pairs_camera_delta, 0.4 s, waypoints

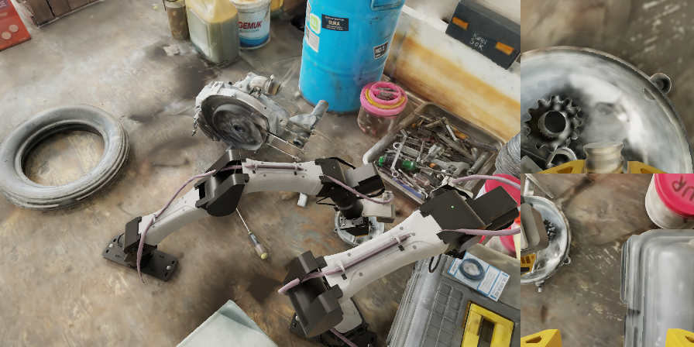R 354 121 806, 21 13 97, 90 37 -25, 46. L 276 142 1040, 49 59 65, -15 79 -60, 17. Camera 983, 0 -59 -80

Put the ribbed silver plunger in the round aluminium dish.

R: position x=+0 y=+0 z=+0 grip=+1 | L: position x=+7 y=-5 z=-7 rotation rx=+0.5 ry=+1.4 rz=-0.5 grip=-17
